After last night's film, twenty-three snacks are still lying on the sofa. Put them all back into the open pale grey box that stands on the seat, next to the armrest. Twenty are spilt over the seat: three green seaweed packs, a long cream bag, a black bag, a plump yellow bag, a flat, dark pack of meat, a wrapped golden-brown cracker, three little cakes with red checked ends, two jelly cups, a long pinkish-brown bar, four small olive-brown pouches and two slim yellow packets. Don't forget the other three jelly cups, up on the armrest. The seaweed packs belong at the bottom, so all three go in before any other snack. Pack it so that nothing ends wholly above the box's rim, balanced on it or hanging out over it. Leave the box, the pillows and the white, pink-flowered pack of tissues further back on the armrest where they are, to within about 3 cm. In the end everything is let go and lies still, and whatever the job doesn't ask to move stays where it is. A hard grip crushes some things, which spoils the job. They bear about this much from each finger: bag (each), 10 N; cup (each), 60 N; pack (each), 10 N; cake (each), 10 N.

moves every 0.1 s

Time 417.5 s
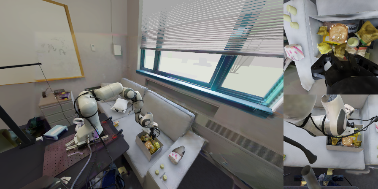C527 R551744418517595473442532575044e472592429

R507501508503502498490
R506501507503502498490
R504501505502502499490
R502501503
hold
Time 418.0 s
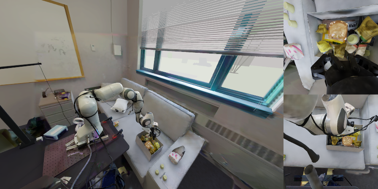C527 R552744420518595474443531576044e473593428

hold
R500500500500500500514
R500500500500500500508
R499492500500499500508
R499485501
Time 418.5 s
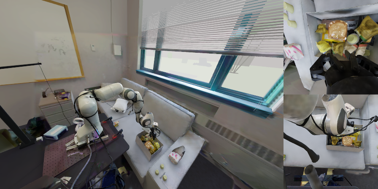C527 R552744420518595475444531577051e473592428

R494473504501499500531
R489461507501499501531
R473452516503500505528
R459448525505499509520
R442447534508499514512
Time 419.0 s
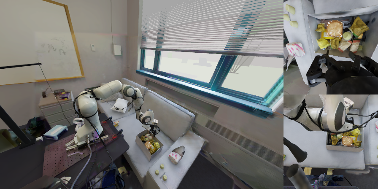C527 R550735427516596479444527579081e472583428

R432447539509499518500
R431449536510499519500
R435452531509498518500
R444458523507498514500
R450464517506497511500
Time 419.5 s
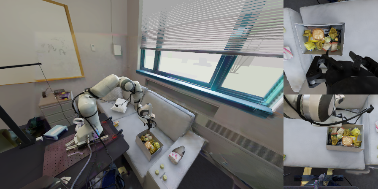C527 R532721442498600490443507582082e470565424

R459472511504497508500
R466478506502497506500
R475484500501497505500
R481488496500497504500
R485490494500497503500
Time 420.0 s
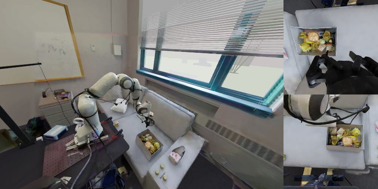C527 R525717446494600494442502582082e468559422

R488492494500498503500
R488492494500498502500
R489491495500497502500
R490492496499498502500
R493493497
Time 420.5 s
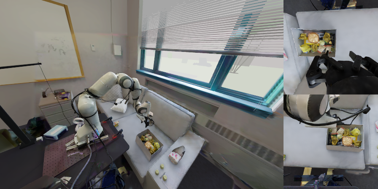C527 R523716445493600493441501581082e467557422

R496495499
R499498500
hold
R501503500
R501503500
R501503501
R501503501
R502503501
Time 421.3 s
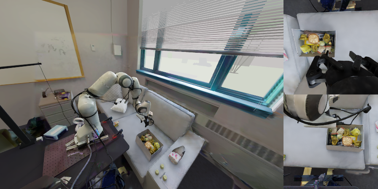C527 R522714445492599493441501581082e466556421

R502503500
R502503500
R502503499
R502503500
R503502500
R504501500
R504501500
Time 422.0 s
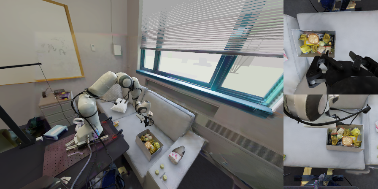C527 R522715445492599493441501580082e466556422

R503500500
hold
hold
hold
hold
R492503504500500500483
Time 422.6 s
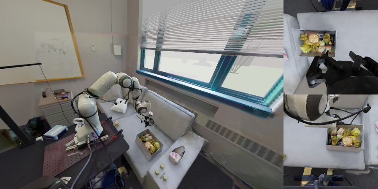C527 R522715445492599493441501580081e466556422

R485505509501500500483
R471510517501500499485
R458514524501500499494
R443518532501500498500
R432521537502501497500
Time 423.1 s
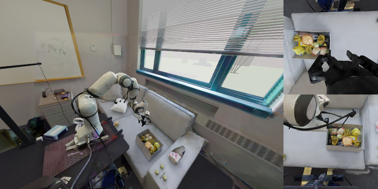C527 R514719451492599492439501580065e464558427

R426522540502501497500
R424522540502501497500
R424522540502501497500
R426522540502501497500
R426522539503501497500
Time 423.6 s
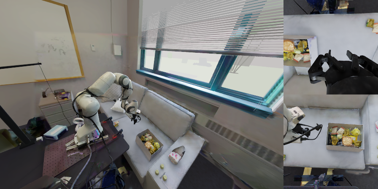C527 R484729469495600493439503579065e452563443

R427522539503501497500
R427523539503501497500
R427523539502501497500
R428524540502501497500
R429524542503501497500
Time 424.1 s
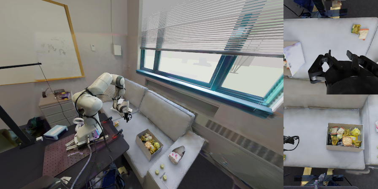C527 R456738484499600494438504579065e435570457

R430526543503502497500
R431527543503502497500
R433528543502502497500
R435530543502501497500
R445535536
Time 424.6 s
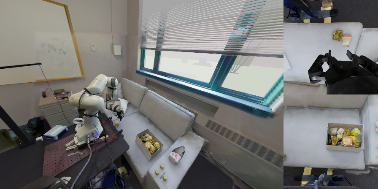C527 R431745499501600496439504579065e415578466

R454541530
R472544520
R485546513
R497539507
R501532504
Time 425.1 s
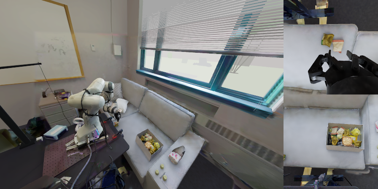C527 R418760507503600497438504578065e403593468

R502520503
R500511503
R499504502
R498501501
hold
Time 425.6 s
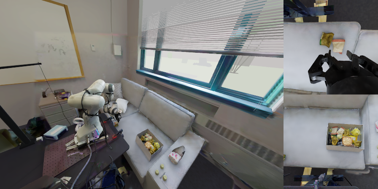C527 R419764508504600498438504578065e403598468

hold
hold
hold
hold
hold
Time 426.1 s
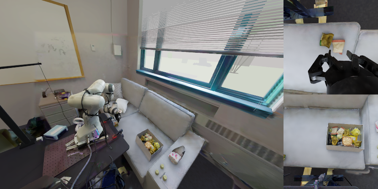C527 R419764507503600497439504579065e403598468

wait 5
R498502502501501500500
R497504503502503499500
R497506503503504498500
R498509502502503498500
R500512502502502497500
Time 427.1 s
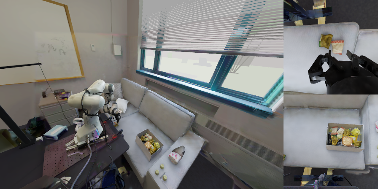C527 R418765508502600497442504581065e403599468

R501513502502501497500
R502514503502500497500
R503513503502500497500
R504513503502500497500
R504513503502500497500
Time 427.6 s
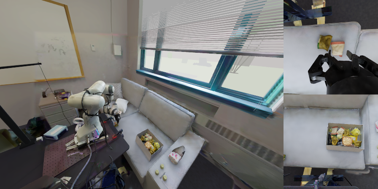C527 R417768507503600497443504582065e403602467

R504510503502500497500
R504510503502500497500
R504510503502500497500
R505510503502500497500
R505511502502500497500
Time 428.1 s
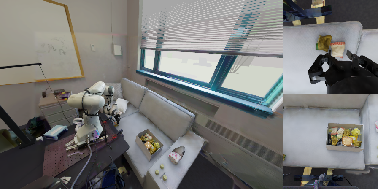C527 R417771508503600497443504582065e403605467

R505509502502500498500
R505507502502500498500
R505505503502500498500
R505503503502500498500
R505503502502500498500
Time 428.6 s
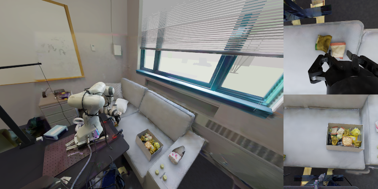C527 R417772508503600497443504582065e403607467

R505502502
R504502502
R502501501
hold
hold
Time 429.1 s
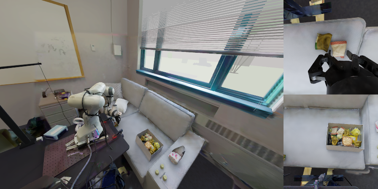C527 R418773508504600499443503582065e403608467

hold
R499499500500499499491
R500500500499499500491
R500500499499500500493
hold
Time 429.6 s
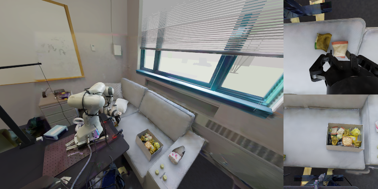C527 R418773508505600499442503582056e402608467

hold
hold
R500500499499500500505
R500500499499500500505
R500500499499500500496
R499500499500500500494
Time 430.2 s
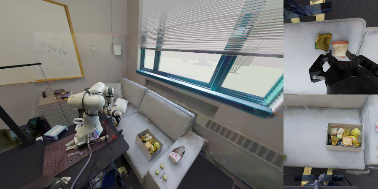C527 R418773508505600499442504582056e402608467

hold
hold
hold
hold
R499500500500500500508
R500500500500500500508
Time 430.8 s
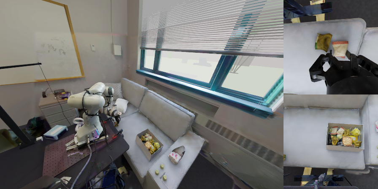C527 R418773508505600499442504581060e401608467

R500500500500500500496
R500500500500501500491
R500500500500501500494
hold
hold
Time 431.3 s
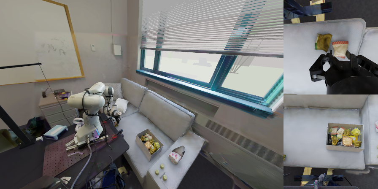C527 R418773508505600499443504582055e401608467

hold
R500500500500500500508
R500499500500500500508
R500500500500500500496
R500500500500500500491
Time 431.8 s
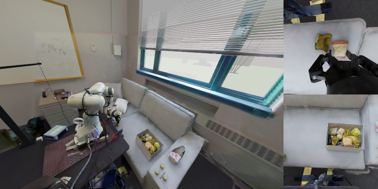C527 R418773508505600499443504582057e401608467

R500500500500500500494
hold
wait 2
R500500501500500500508
R500500501500500500508
R500500500500500500496
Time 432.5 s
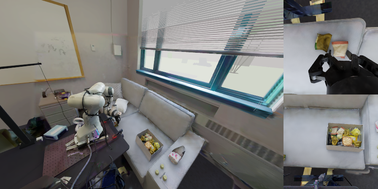C527 R418773508505600499443504582062e401608467

R500500500500500500491
R500500499500500500494
hold
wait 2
R500500500500500500508
R500500500500500500508
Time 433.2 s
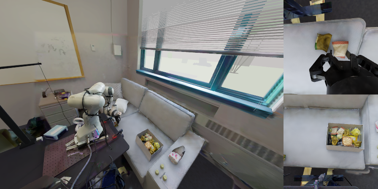C527 R418773508505600499443504582059e401608467

R500500500500500500496
R500500500500500500491
R500500500500500500494
hold
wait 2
R500500500500500500508
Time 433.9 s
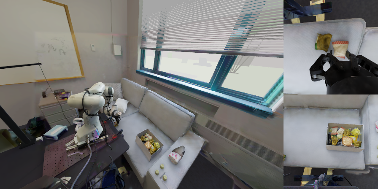C527 R418773508505600499443504582055e401608467

R500500500500500500508
R500500500500500500496
R500500500500500500491
R500500500500500500494
hold
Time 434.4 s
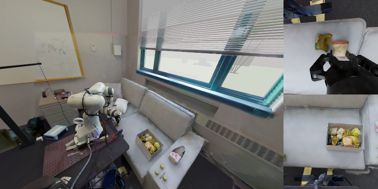C527 R418773508505600499443504582053e401608467

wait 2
R500500501500500501508
R500500501500500501508
R500500500500500501496
R500500500500500501491
R500500499500500501494
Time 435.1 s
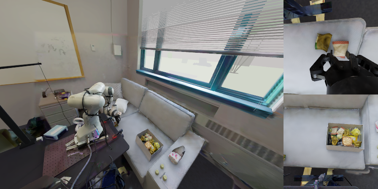C527 R418773508505600499443504582052e401608467

hold
hold
hold
hold
R500500500500499500508
R500500500500499500508
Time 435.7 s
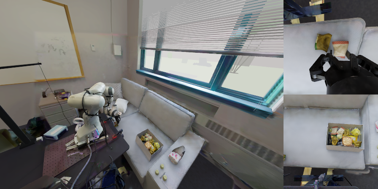C527 R418773508504600499444504583058e402608467

R500500500500498500496
R500500500500498500491
R501500500500499499494
hold
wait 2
R501500501500499499508
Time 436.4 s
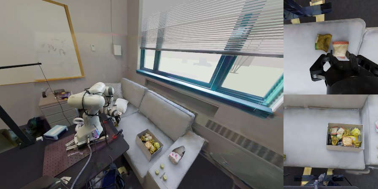C527 R418773508504600499443504582053e402608467

R501500501500499499508
R501500500500499499496
R501500500500500499491
R502500500500500499494
hold
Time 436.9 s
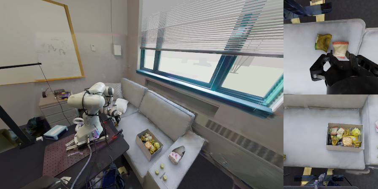C527 R418773508505600499442504581052e402608467

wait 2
R501500500500501500508
R501501500500501500508
R501501500500501500496
R500501499500501500491
R500501499500501500494
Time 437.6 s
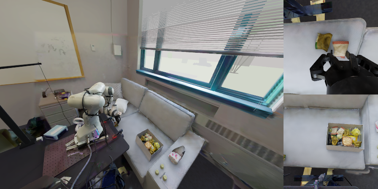C527 R418773508505600499442504581052e401608467

hold
hold
hold
R499500500500500500508
R499500500500500500508
R499500500500500500496
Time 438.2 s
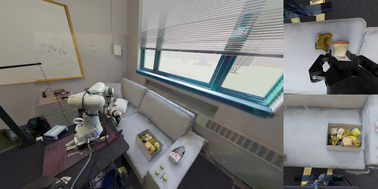C527 R418773508505600499443504582059e401608467

R499500500500500500491
R499500500500500500494
R499498501
R499498501
R499498501
R499498501
R499498501
R499498501
R499498500
R499498500
R499498500
R499498500
R499498500
R499498500
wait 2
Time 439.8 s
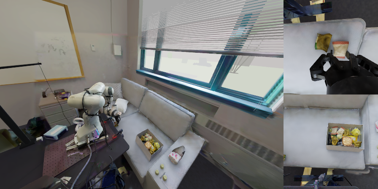C527 R418773508505600499442504582052e401608467

hold
hold
R501499498
R501499498
R501499498
R501499498
R501499498
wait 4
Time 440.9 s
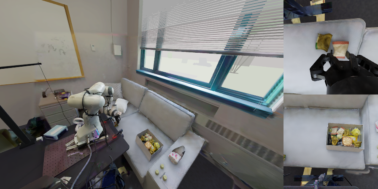C527 R418772508505600499443504582052e401606467

R500493501
R500486502
R501472503
R502460503
R504445502
R506433501
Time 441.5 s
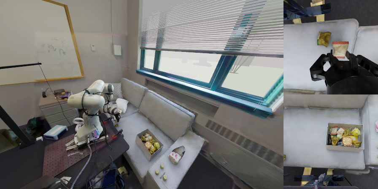C527 R419764510505600499443504582052e401599468

R515422493
R523415485499498501500
R537420470498497502500
R549427457498497502500
R559446445499497502500
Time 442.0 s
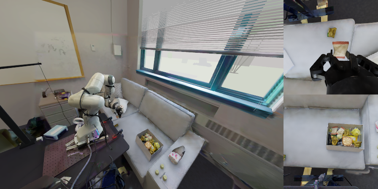C527 R429738507505600499445503583052e407573465

R563463438499496502500
R563480436500496502500
R563490438500496502500
R562496441501496502500
R562498444501496502500
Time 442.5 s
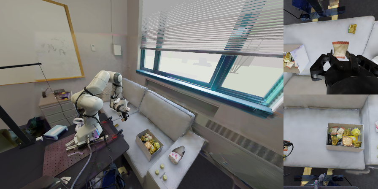C527 R457729479504600497445504583052e433562455

R563498446502496502500
R564498448502496502500
R565498449502496502500
R566498449502496502500
R567498450502496501500
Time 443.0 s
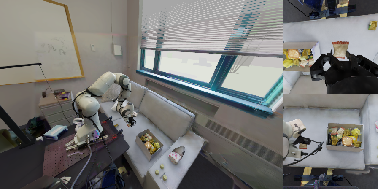C527 R479729457502600498444503583052e454562441

R568499449502496501500
R570500450502496501500
R572501450501496502500
R573502450501496502500
R574503450501496502500
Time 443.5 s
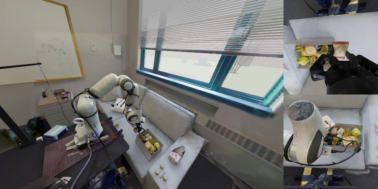C527 R504728434502600499444502583052e470561420

R573504451501496502500
R571506452501496502500
R567509456501496501500
R564513459500496501500
R554526468500496501500
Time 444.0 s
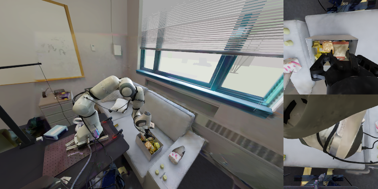C527 R527726412501600500443501582052e477562399

R546538475500496501500
R532549487501496501500
R523555496501496501500
R515553501500496501500
R512548504500497500500
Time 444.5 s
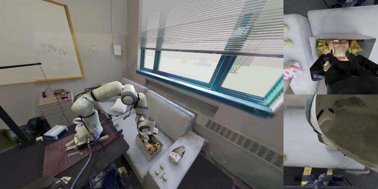C527 R536738405499600500443500582052e482575393

R512539504500497500500
R512531503500497499500
R512522503500497499500
R512515503500497499500
R511511503500497499500
